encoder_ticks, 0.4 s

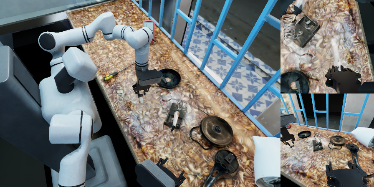R joints -26 79 -20 -103 -72 -103 142, 238 -418 138, 74 30 -60, 39 -92 2, 62. L joints -103 -95 119 59 92 105 -150, 314 -24 49, -1 -2 -100, -98 19 0, 27. Camera 72 -502 754, 27 54 -80, 90 -44 0
1758,2951,1816,876,1233,878,3661,62,874,969,3402,2718,3097,3239,342,27

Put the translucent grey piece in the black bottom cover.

1758,2951,1816,876,1233,878,3661,62,878,974,3407,2740,3097,3247,351,26
